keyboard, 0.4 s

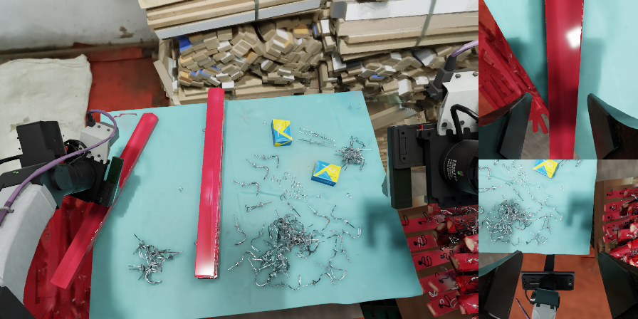R 251 456 155, -5 88 48, 99 0 11, 87. L -305 714 237, 14 88 45, 93 4 -36, 64. Camera 764, -1 92 38, 100 1 0

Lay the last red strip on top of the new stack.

L> d1 f22 s4 k3 l1 x1
